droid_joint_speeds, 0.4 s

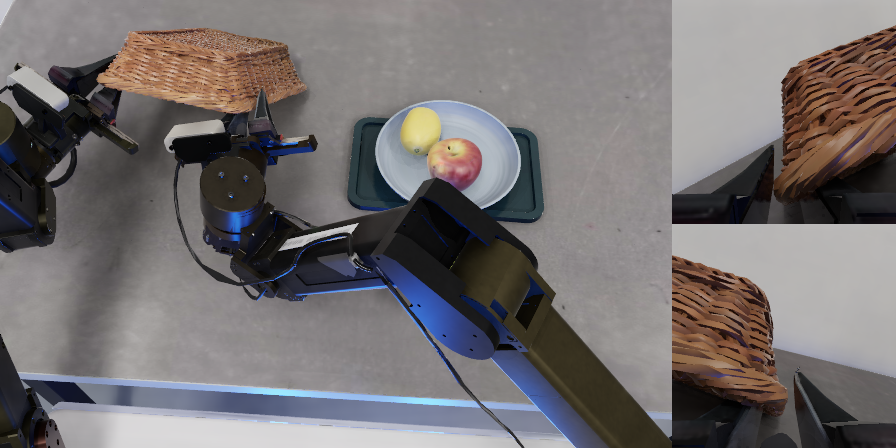R joints 61 143 95 61 61 -26, 427 129 156, 100 -3 7, -4 -97 26, 18. L joints 15 117 43 83 43 14, 474 304 158, 87 -48 8, -43 -84 -33, 12. Camera -109 2 720, 54 3 -84, 5 -100 0

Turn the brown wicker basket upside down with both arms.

[0.03, 0.05, 0.03, 0.07, 0.05, -0.04, 0.55, 0.00, 0.03, -0.07, 0.10, -0.03, 0.03, 0.55]
